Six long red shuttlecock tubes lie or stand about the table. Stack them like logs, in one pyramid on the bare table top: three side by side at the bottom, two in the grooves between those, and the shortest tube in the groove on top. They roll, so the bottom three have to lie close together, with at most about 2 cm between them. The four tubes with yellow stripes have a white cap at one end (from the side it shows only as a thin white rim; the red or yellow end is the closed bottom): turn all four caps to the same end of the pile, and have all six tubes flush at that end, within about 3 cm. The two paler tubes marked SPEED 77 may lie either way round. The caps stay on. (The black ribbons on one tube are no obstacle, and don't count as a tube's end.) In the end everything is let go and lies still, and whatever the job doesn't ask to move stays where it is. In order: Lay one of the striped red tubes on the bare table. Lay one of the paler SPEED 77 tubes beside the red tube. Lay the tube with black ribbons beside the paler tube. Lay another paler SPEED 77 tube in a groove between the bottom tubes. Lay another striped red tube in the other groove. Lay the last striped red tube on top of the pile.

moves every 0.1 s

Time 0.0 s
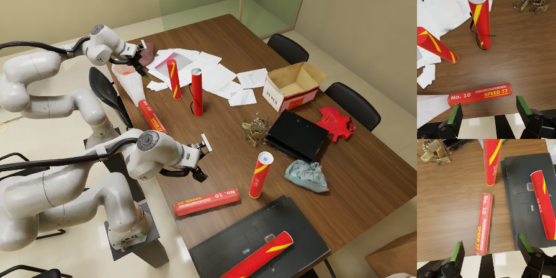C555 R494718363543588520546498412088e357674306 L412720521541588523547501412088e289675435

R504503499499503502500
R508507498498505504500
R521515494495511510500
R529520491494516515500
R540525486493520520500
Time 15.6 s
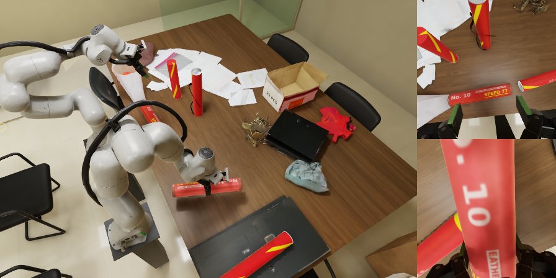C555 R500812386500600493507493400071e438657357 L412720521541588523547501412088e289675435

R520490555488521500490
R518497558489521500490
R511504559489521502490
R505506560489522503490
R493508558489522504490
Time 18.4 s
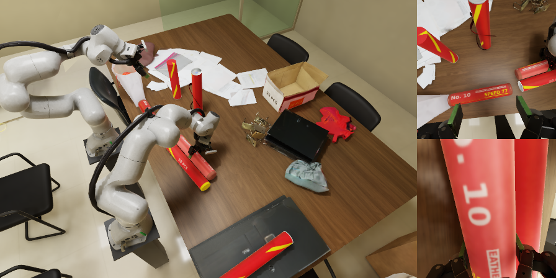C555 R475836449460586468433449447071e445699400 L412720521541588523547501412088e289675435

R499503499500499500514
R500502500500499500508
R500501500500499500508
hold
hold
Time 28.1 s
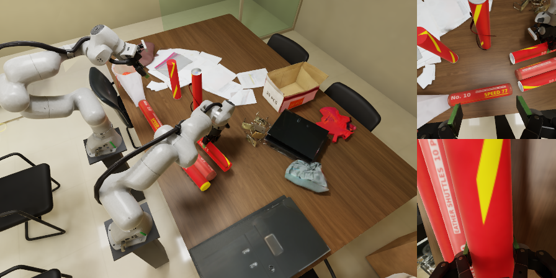C555 R498825461459586468568552553061e465718392 L412720521541588523547501412088e289675435

R501499498
R500497500
R500497499
R501498499
R501498499
R501498499
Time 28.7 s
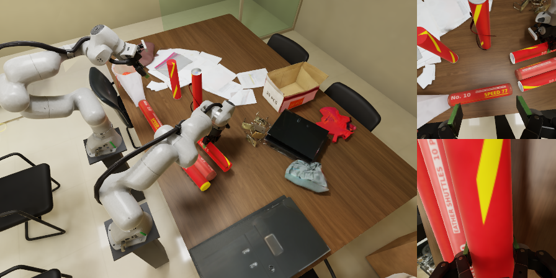C555 R498825461460586468568551553061e465717392 L412720521541588523547501412088e289675435

hold
hold
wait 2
R498504498
R495509496
R491518493
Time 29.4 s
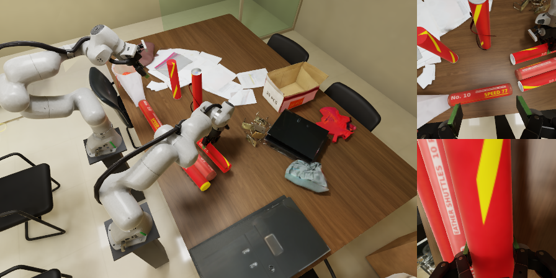C555 R497827460459586468567552553061e465716392 L412720521541588523547501412088e289675435

R489523491
R491521492
R493516494
R496508497
R497506498
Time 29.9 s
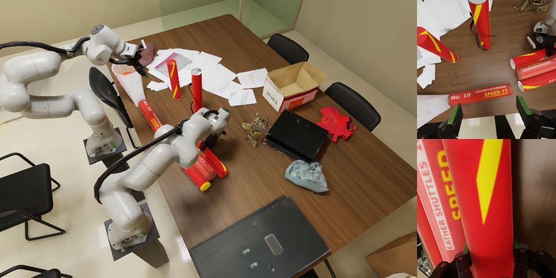C555 R493836456460586468568552553061e466715391 L412720521541588523547501412088e289675435

R499503499500499500514
R500502500500499500513
R500501501500500500513
R500500501500500500507
hold
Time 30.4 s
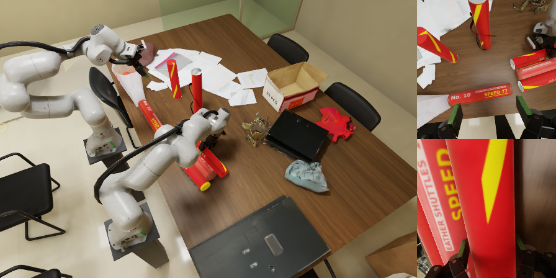C555 R492836456460586467567552553074e466715391 L412720521541588523547501412088e289675435

hold
R503495503 L499506501500503501500
R506490505 L498512501499505502500
R511476509 L497526503498511503500
R515467512 L496535504498516504500
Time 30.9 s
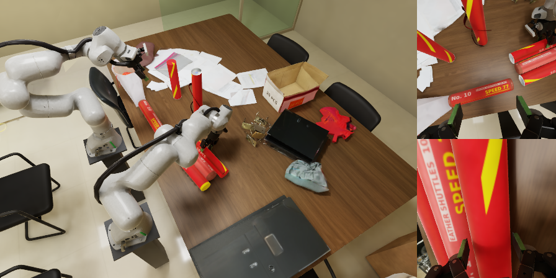C555 R496829459460586467567551553074e466713390 L411728521540590516536501407088e289673438

R514455502502507499514 L495543506497519505500
R510450489504513499514 L495543506498519506500
R504447469507519498511 L495541507499519506500
R500447462508523498500 L496542506500519505500
R495452457509525496500 L495542506500519505500
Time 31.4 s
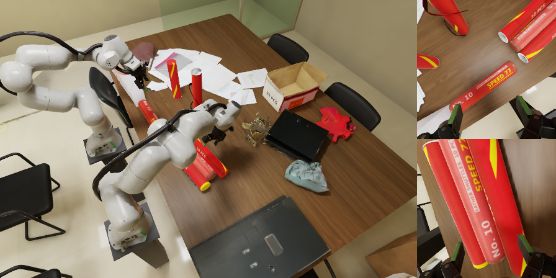C555 R501803449457589488583545534088e463686374 L407750524532595501500501400088e293666452

R494453455509525495500 L495543506500519506500
R492455455508524494500 L495542507500519506500
R492456455508524494500 L495543507501519506500
R493457455508524493500 L494542507502518505500
R493457453507525492500 L494543507502518506500
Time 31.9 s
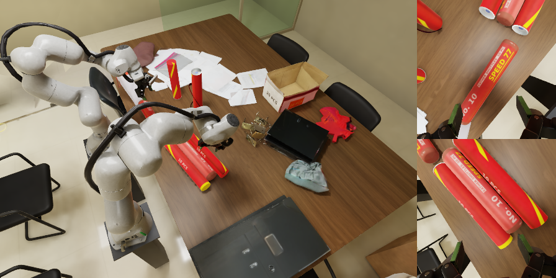C555 R500780428467593516594533502088e442657352 L404770526521598494469501405088e304657465

R492457454506524492500 L495543507502519505500
R493457454505524492500 L495543507503519505500
R495457453505524491500 L495543507503519505500
R495457453504524491500 L494543507504519505500
R494457453503523491500 L495543508504518505500
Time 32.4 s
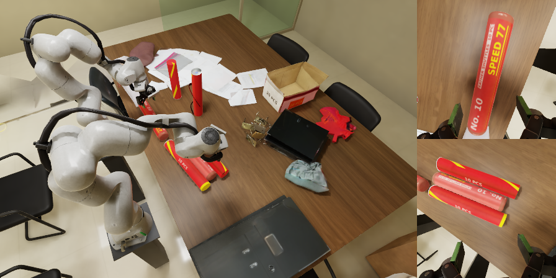C555 R497754401497594534589518458088e396650337 L400795529507600494434500425088e330651479

R495457454502523491500 L495543507504518504500
R495457453501523490500 L495542507504518504500
R494457452500523490500 L495541508505517503500
R494457451499523491500 L498529506504512502500
R495458451499523491500 L499521504503510501500e551513492
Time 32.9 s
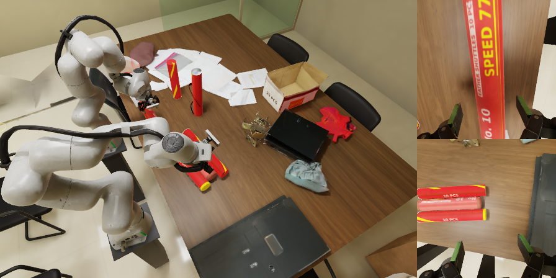C555 R495730377528591530565505424088e361665334 L398813531500600499416500446088e363653480

R496463457498520492500 L498512503502505501500e526508497
R496469464498516493500 L500503502
R498481476498511496500 L502498501
R499488484499507498500
R500496494500503499500
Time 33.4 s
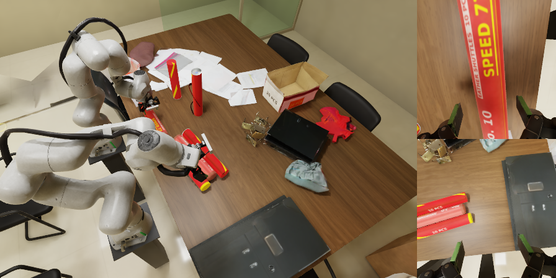C555 R494718363542588520547498412088e348677339 L398815532500600500415500448088e369655479

R500498498
hold
hold
L499507500
L498515500
L498531500
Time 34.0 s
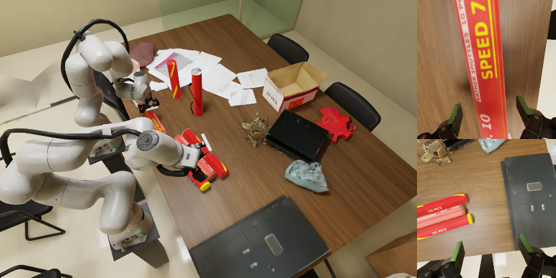C555 R494718363543588520547498412088e348677339 L397817531500600500415500448088e372656480

L499542499
L500542500
L502535502
L504520502e499515537
L501513501e490509534
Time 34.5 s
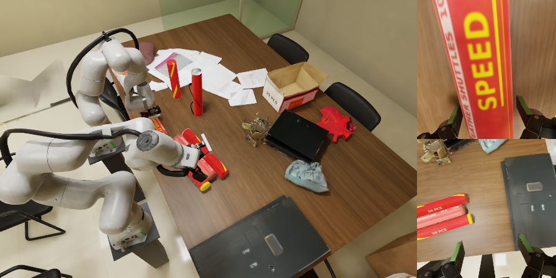C555 R494718363543588520547498412088e347677339 L396836531499600500415499448088e387670497

L501505502500500499460
L501502501500500500460
L502501500501500500460
L501500500501500500460e498500503
L500501501500500500460
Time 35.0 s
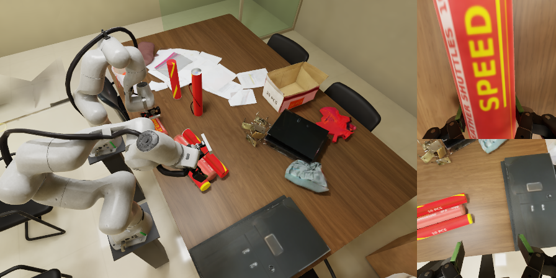C555 R494718363543588520547498412088e347677339 L397837531500600500415500448073e384671502

L499501501500500500460
L500500500500500500460
hold
hold
hold
L500493500
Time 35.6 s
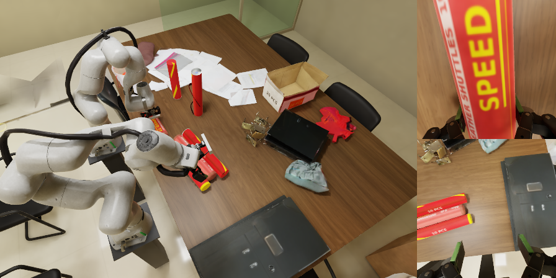C555 R494718363543588520547498412088e347677339 L396837531500600500415500448073e383669500

L500486500
L501465499
L501450498
L509441485e443455446
L515441476499499500490
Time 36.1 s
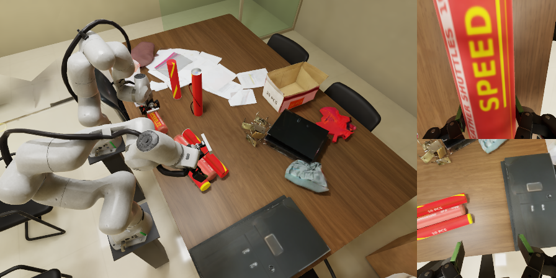C555 R494718363543588520547498412088e347677339 L399818530501600501415501448073e371657483

L528451461499498501490e414473487
L540454445499497501490e417480494
L551462428500497501490e438486493
L557471422501496501490e465492490
L559482422502496501490e495497486
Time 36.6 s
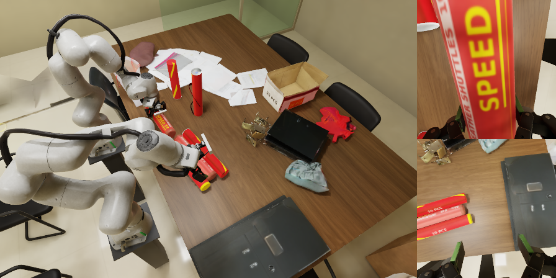C555 R494718363543588520547498412088e347677339 L417804506500600500417500445073e352650478

L557491429501497501490
L548497443
L544498453500497500490
L545496448500497499490
L546497445500498500490
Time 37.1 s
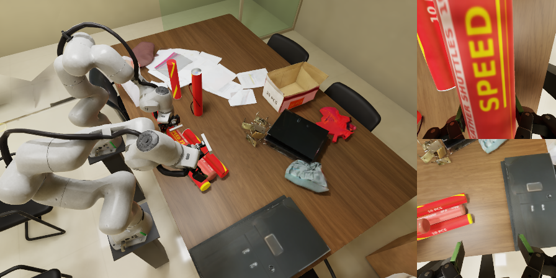C555 R494718363543588520547498412088e347677339 L440802478500600500419501442073e362651468

L546499447500498501490
L547498449500497500490
L545499449
L542502450499498500490
L534507461
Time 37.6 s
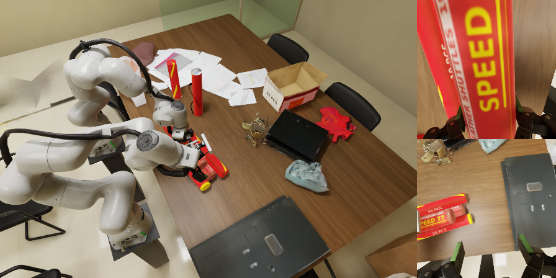C555 R494718363543588520547498412088e347677339 L464803448500600500421500439073e378658455

L528510471500498501490
L513513488
L505513495
L500507500
hold
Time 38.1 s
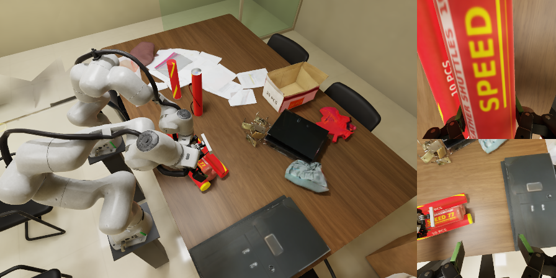C555 R494718363543588520547498412088e347677339 L469809443499600501422500438073e385664450

L501497499
L500497499
L500498499
hold
hold
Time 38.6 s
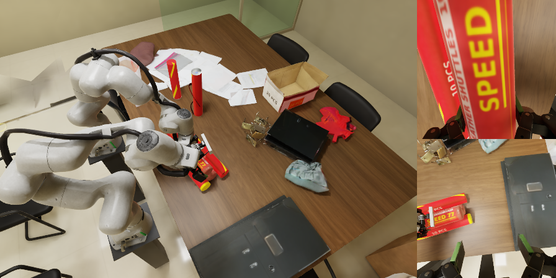C555 R494718363543588520547498412088e347677339 L469808443499600500422500438073e385664450

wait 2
L500505500
L499511500
L500522500
L501529499
L502526499
L503520500
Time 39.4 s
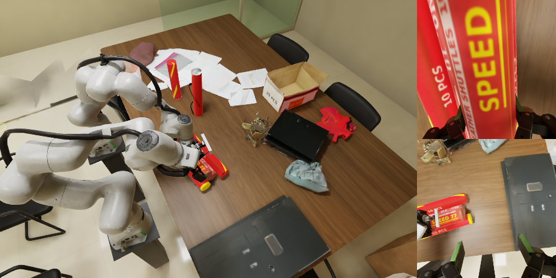C555 R494718363543588520547498412088e347677339 L469818443499600501422500438073e391668448

L503511500
L502508500
L502504499500500499514
L502502500500500499508
L501502501500500499508
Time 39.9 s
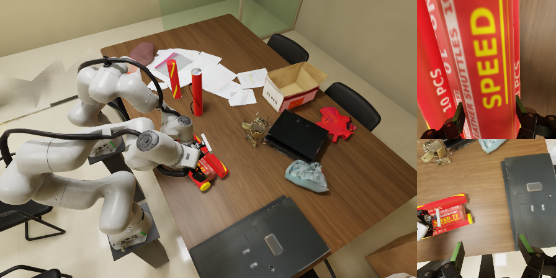C555 R494718363543588520547498412088e347677339 L469821443500600500422500438080e393670448

hold
hold
hold
hold
L500493500
L500486500
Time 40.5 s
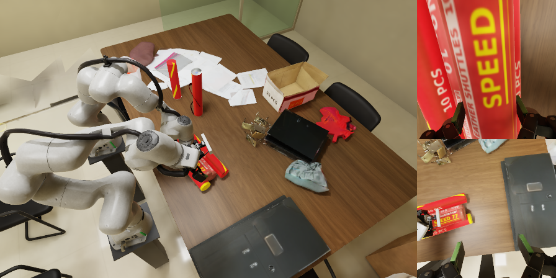C555 R494718363543588520547498412088e347677339 L470821442501600500422500438081e392669448

L501467507502500502500
L502456515504501504500
L507453535510501509507
L511459551516501512507
L517471563520501515505
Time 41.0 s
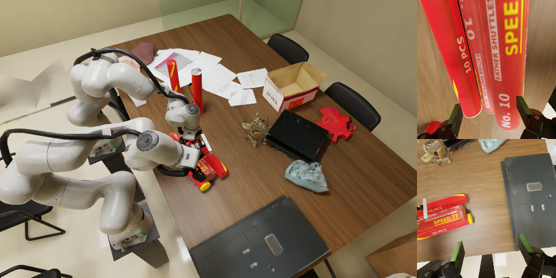C555 R494718363543588520547498412088e347677339 L473800459488598516420500440088e387665451

L518477562520502515500
L518484565521502515500
L519485567521502515500
L519486567520502515500
L520488567520502515500e537542503
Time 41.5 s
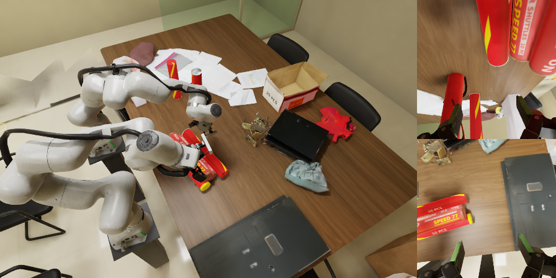C555 R494718363543588520547498412088e347677339 L482793493465579550418500443088e402680448

L519489567521502514500e535546506
L518488566521502514500
L517488566520502514500
L517489566521502513500
L513492561518501511500
